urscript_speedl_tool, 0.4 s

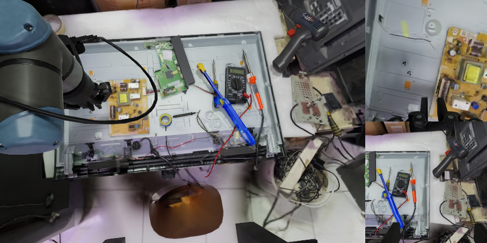R 378 239 99, -5 87 49, 99 0 10, 87. L -206 554 175, 0 100 0, 95 0 31, 15. Camera 708, 5 97 23, 100 -5 0

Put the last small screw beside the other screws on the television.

speedl(in_tool([0.000, 0.000, 0.000, 0.00, 0.00, 0.00]), a=5) # right
rq_move(2) # right
speedl(in_tool([-0.096, 0.143, 0.060, 0.00, 0.00, -0.20]), a=5) # left
rq_move(212) # left
